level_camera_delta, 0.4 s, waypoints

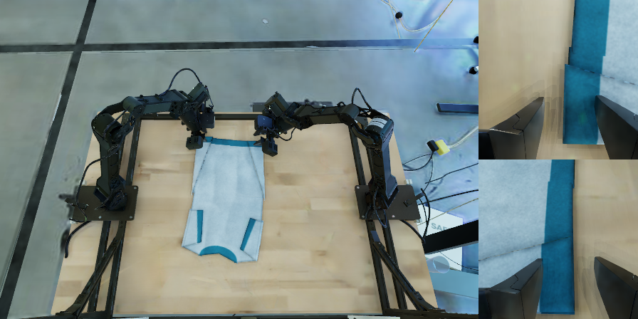R 80 1020 552, -62 78 0, 4 3 100, 38. L -131 1027 570, 31 95 -4, -3 -3 -100, 37. Camera 1049, 1 91 41, 100 -1 0

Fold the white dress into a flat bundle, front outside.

R500508500500500500499 L500504499500499500501
